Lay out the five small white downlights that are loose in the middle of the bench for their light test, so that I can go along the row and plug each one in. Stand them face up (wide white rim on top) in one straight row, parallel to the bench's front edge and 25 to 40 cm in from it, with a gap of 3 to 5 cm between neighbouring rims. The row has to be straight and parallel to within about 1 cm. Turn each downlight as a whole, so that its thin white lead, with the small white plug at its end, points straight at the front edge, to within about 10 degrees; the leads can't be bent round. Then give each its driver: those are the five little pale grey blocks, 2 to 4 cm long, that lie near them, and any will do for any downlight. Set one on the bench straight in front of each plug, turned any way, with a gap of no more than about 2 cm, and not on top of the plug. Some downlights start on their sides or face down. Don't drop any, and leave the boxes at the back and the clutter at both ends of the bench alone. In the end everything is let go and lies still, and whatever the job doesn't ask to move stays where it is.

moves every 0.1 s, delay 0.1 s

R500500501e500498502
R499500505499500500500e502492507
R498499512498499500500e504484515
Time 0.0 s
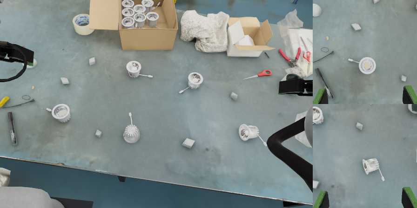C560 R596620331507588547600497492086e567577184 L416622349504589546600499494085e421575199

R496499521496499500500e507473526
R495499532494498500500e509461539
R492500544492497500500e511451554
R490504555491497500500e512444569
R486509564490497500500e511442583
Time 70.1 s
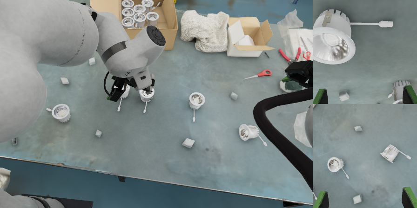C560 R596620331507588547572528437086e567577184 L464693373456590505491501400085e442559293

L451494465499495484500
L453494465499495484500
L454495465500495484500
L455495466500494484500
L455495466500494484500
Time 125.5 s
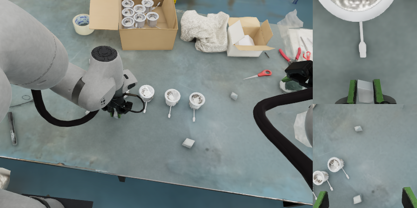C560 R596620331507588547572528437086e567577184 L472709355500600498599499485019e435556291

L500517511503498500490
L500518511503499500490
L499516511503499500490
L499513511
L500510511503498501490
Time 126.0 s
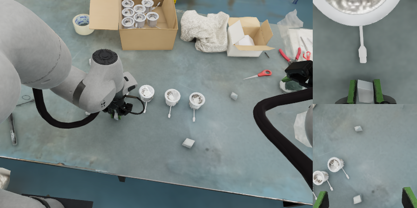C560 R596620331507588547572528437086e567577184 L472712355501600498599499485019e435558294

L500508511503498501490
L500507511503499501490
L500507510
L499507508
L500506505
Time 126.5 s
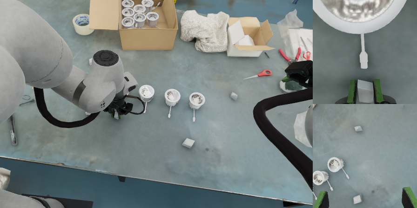C560 R596620331507588547572528437086e567577184 L472713357500600500599500486019e436559295

L500504503
hold
hold
hold
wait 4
L499499499499500500524
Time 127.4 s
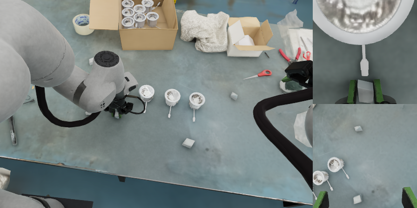C560 R596620331507588547572528437086e567577184 L473715358500600500599500486019e436560297

L499499499499500500524
L499499499499500500524
L499499499499500500516
L499497499499500500507
L499496499
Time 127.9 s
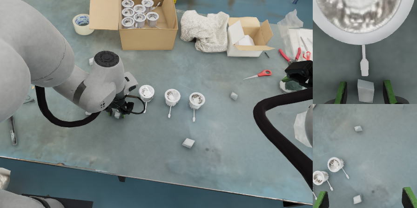C560 R596620331507588547572528437086e567577184 L473715358500600500599500486043e436560297

L499485499
L499474499
L499460498499500500519
L499448496499500500519
L498442495499501499517
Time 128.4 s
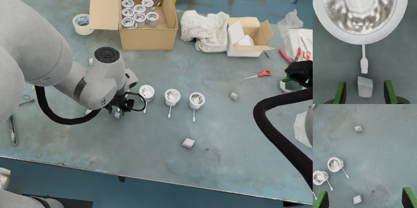C560 R596620331507588547572528437086e567577184 L473710359499600501599501487050e435558293

L497439493499501499508
L496455492
L496472491
L496488490
L496497489497502500500
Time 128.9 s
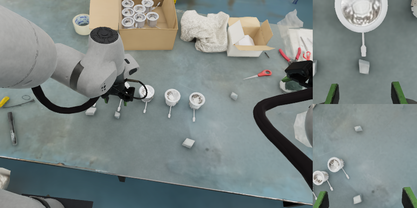C560 R596620331507588547572528437086e567577184 L473693360500600502599500488062e432552280

L497500491
L498499495
L500498498
L500497500
L500498501
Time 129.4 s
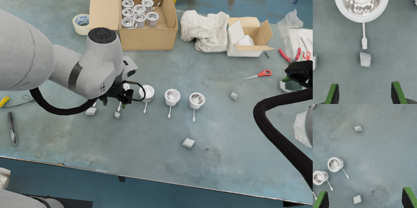C560 R596620331507588547572528437086e567577184 L472693358500600499599500486062e432552279

hold
hold
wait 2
L517500500500503500500e504502504
L559500497500513500500e514506514
L617500486500526500500e531512526
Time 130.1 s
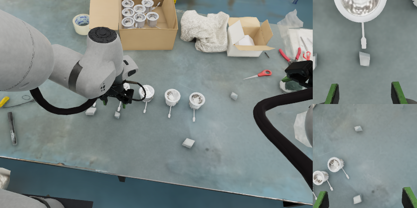C560 R596620331507588547572528437086e567577184 L474693357500600500599500485062e433552279

L607501488500523501500e529512526
L640506471500530501500e543520534
L653510452500533502500e555526536
L618512463500524502500e546523531
L616513452500522502500e550526527
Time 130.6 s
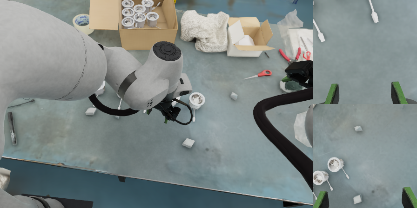C560 R596620331507588547572528437086e567577184 L518690342501600500586499449062e442555282

L585514464500517502500e542524521
L555512482501510502500e530519517
L530511497501504502500
L512510508
L505508511
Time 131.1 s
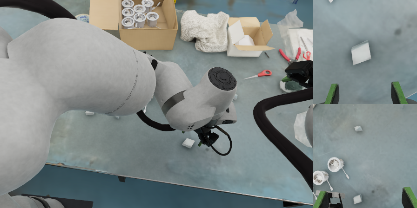C560 R596620331507588547572528437086e567577184 L544692326501600498575498433062e454560286

L503507510
L503507509
L503506507
L503505504
L503503502
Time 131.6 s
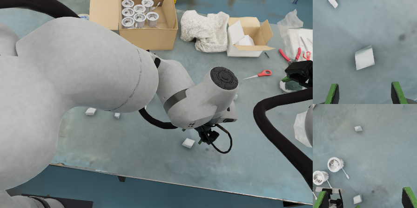C560 R596620331507588547572528437086e567577184 L544693329500600500575500434062e455561287

L502501500
hold
L500499498
L499498498
L499498499
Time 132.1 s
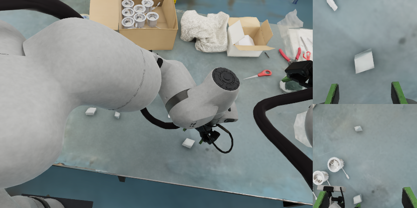C560 R596620331507588547572528437086e567577184 L545694329500600500576500434062e456562288

L498498500
L498498500
L498498500
L499498499
L499498499
L498509499500497500500
L498521500500495500500
L498532500500494500500
L500541500500493499500
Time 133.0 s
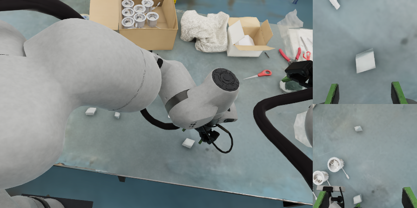C560 R596620331507588547572528437086e567577184 L544695329498600500577501437062e457563289

L503545500500494498500
L505547500500495497500
L506544500500497497500
L506541500500498497500
L507530501501499497500
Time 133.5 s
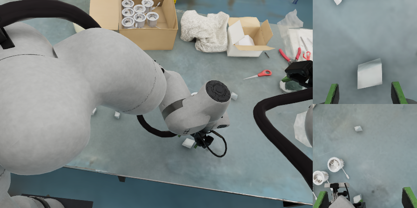C560 R596620331507588547572528437086e567577184 L543708329497600499581502442062e461567293

L508520501501500497500
L509511502501500497500
L509506502501500497500
L509505503501500497500
L508505503501500497500
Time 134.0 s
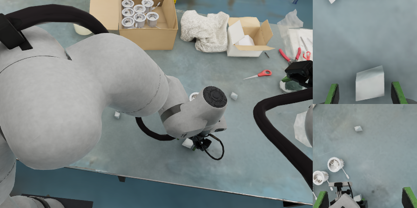C560 R596620331507588547572528437086e567577184 L543713329498600500581502442062e464570295

L506506502500500498460
L504506501500500498460
L502505501500500499460
L501502500500500500460
L500500500500500500460
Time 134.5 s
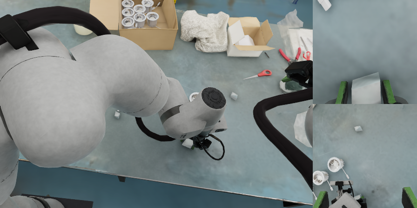C560 R596620331507588547572528437086e567577184 L545715329500600500581500442037e465571296

L500499500500500500466
L500499500500500500466
L500499500500500500466
L499487500
L499474500
L499462499
L496453497
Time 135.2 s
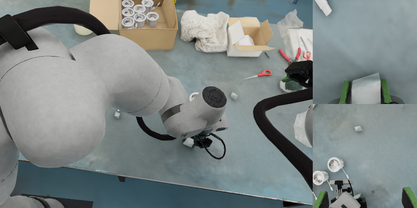C560 R596620331507588547572528437086e567577184 L546713330501600501581500442034e464571295

L493460494
L491472493497499502490
L490485492496500502490
L490493491496500501490
L490496490496500501490
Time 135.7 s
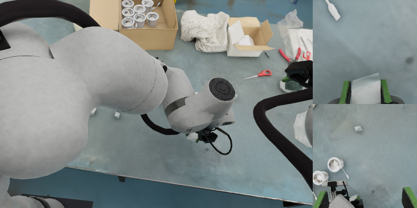C560 R596620331507588547572528437086e567577184 L547703331501600504581501442034e461566292

L491496490496500501490
L491496492497501501490
L493495495
L496495498
L498497499
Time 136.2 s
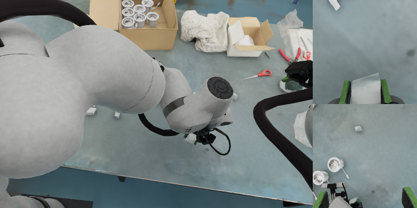C560 R596620331507588547572528437086e567577184 L545703329500600500582500442034e460566292

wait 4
L501501501
L501501501
L501501501
L501501501
L501501501
L501501501
L506501512500495500490
L510501524500491500490
L514502535500486500490
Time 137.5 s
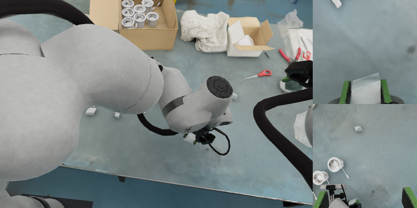C560 R596620331507588547572528437086e567577184 L544701330500600500582500443034e459565291

L516504541499484500490
L518511541499483501490
L518516537499484501490
L515516527500488501490
L513521518500491501490
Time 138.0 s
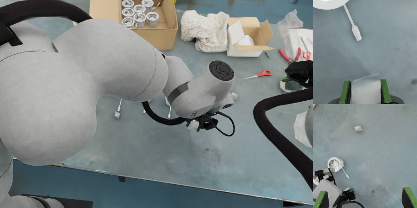C560 R596620331507588547572528437086e567577184 L548702342501600500590499456034e462569296

L510523512500493501490
L509522509500494501490
L508517508501495501490
L508515507502496501490
L508514506502497500490
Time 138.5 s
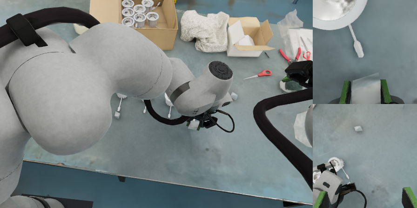C560 R596620331507588547572528437086e567577184 L550708345500600498592499461034e465574300

L507514506502497500490
L507514506503497500490
L507514507503497500490
L508515507503498499490
L508513507503498499490
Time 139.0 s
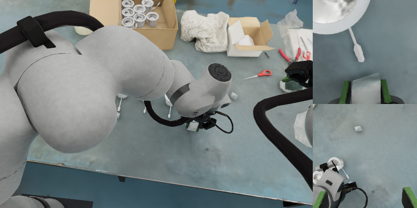C560 R596620331507588547572528437086e567577184 L550712345499600497592500461034e466576301

L508510507503498499490
L507507507504498500490
L507505507504498500490
L507505507504498500490
L507505507504498500490
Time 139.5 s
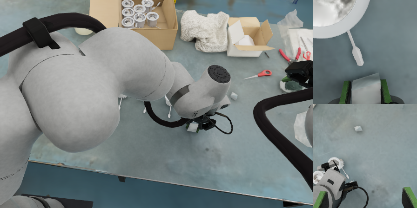C560 R596620331507588547572528437086e567577184 L550713345499600497592499462034e467577302

L506505506503498500490
L504504504
L502502503
L500501502
hold
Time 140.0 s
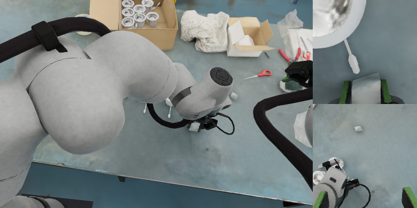C560 R596620331507588547572528437086e567577184 L552715346500600500593500463034e469579302

hold
hold
hold
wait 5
L499499499500501500524
L499498499500501500524
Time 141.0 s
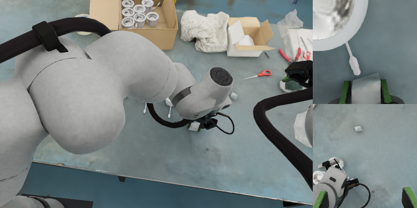C560 R596620331507588547572528437086e567577184 L552715347500600500593500464034e469579302

L499498499500501500524
L499498499500500500517
L499497499500500500509
L499496499
L499485499
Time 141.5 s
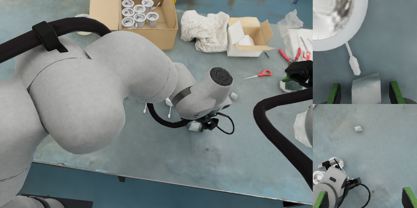C560 R596620331507588547572528437086e567577184 L552715347500600500593500463058e469579302

L499475499
L498462498
L495452496
L493447494
L492445493497500501500
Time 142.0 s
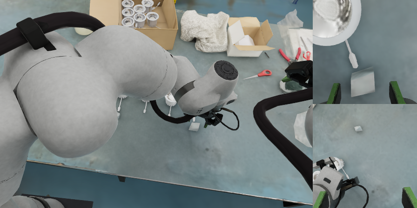C560 R596620331507588547572528437086e567577184 L554705349501600503593500463058e466575299

L491461492496500501500
L491478491496500501500
L492493490495500501500
L493502489495500501500
L494503490495500500500
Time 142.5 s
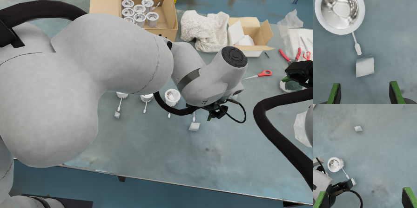C560 R596620331507588547572528437086e567577184 L553692349500600504593501463058e462569295

L495502491495500500500
L496500494496501500500
L498499497
L499498498
L500498499
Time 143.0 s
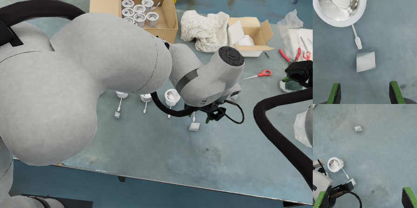C560 R596620331507588547572528437086e567577184 L552694347500600500593500463058e462569295

L500498499
hold
hold
hold
hold
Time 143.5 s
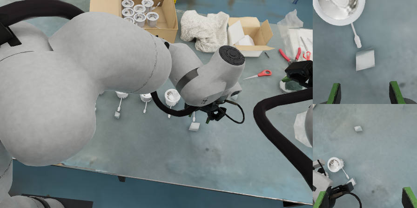C560 R596620331507588547572528437086e567577184 L552693347500600500593500463058e461569296

hold
L489502516501497500500e497500503
L458504557505488499500e487499511
L408506610510477499500e472498521
L417505599510479498500e475498519
L373506623514472499500e463497523
L411504581511481499500e474498514
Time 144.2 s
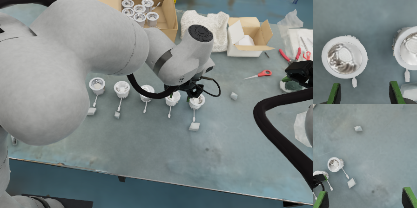C560 R596620331507588547572528437086e567577184 L530694373500600505598501481058e455568301

L367502595515474500500e464497515
L406501564512482501500e475497509
L358499574515474502500e464496510
L399498548511481501500e474497506
L366497549513476502500e466496505
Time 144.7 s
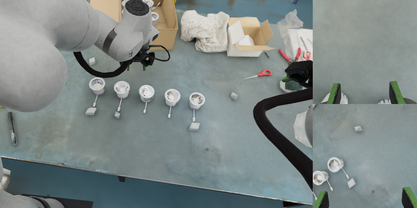C560 R596620331507588547572528437086e567577184 L485695406497598517599502511058e442568307

L360495539513476502500e465496503
L396496526511482502500e474497502
L423496515509487502500e481497500
L469497507506493501500e493498499
L496498504505497501500
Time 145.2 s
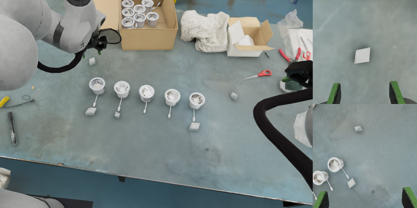C560 R596620331507588547572528437086e567577184 L440694420490596525594501535058e431567309

L507499504504499501500
L507499504504499501500
L506499504504499501500
L504499504504499501500
L503500503503500501500
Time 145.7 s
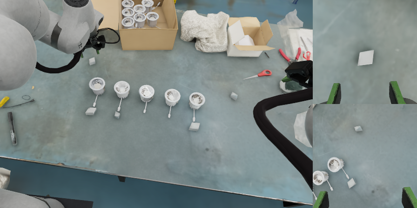C560 R596620331507588547572528437086e567577184 L440694420489596527593500536058e431566309

L501500502
hold
hold
hold
hold
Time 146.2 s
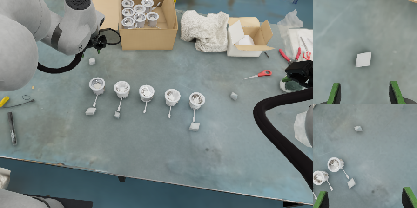C560 R596620331507588547572528437086e567577184 L440694421489595529593500536058e431567309

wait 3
L498511504500504500500
L496521507500508500500
L494531510500511500500
L491539513499512500500
L491542515499511499500
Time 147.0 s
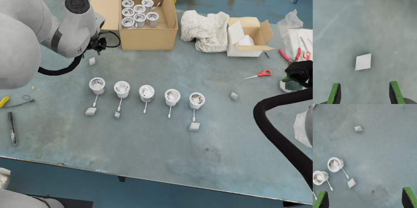C560 R596620331507588547572528437086e567577184 L440698421490595530595500532058e431568311

L493542519499510499500
L496538521500507499500
L498536522500505499500
L500526519500504499500
L500517515500503499500
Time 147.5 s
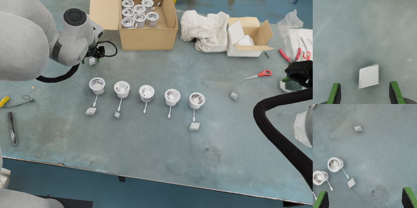C560 R596620331507588547572528437086e567577184 L437711424492595530597500525058e430575319

L500509513
L499504511
L499502509
L499503508
L499504506500502500460
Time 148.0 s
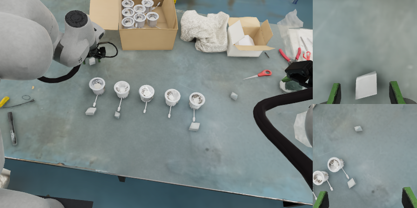C560 R596620331507588547572528437086e567577184 L438713426493595530597500524058e430578321

L500505504499501500460
L501504502499501500460
L502502501499500500460
L501500500500500500463
L500499499500500500472
